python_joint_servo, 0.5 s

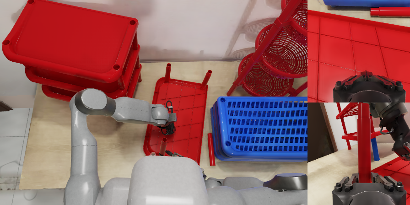R joints -20 15 -92 121 37 40 20, 253 -54 101, 56 80 -21, 78 -60 -19, 30. L joints -36 -83 100 -92 -90 30 3, 392 -128 47, 3 -39 -92, -100 -9 0, 0. Camera 35 -9 1326, 38 1 -93, 4 -100 1
right.servo_j([-0.343, 0.264, -1.602, 2.117, 0.650, 0.696, 0.345])
right.gripper.move(0.030)
left.servo_j([-0.625, -1.446, 1.751, -1.612, -1.566, 0.516, 0.060])
left.gripper.move(0.000)

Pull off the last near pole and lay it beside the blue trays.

right.servo_j([-0.275, 0.126, -1.608, 2.155, 0.896, 0.664, 0.104])
right.gripper.move(0.000)
left.servo_j([-0.650, -1.409, 1.752, -1.657, -1.561, 0.508, 0.055])
left.gripper.move(0.002)
